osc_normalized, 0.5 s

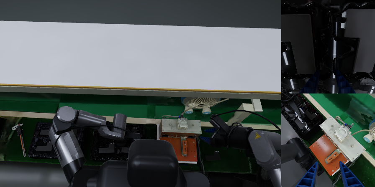R 240 -294 435, 25 51 -82, 77 -62 -15, 39. L 260 127 132, 0 0 -100, -100 -2 0, 29. Camera 8 10 1363, 42 1 -91, 5 -100 1

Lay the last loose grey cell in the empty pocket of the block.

[0.000, 0.000, 0.000, 0.000, 0.000, 0.000, 0.23, 0.000, 0.031, 0.066, 0.001, 0.004, -0.003, 1.00]
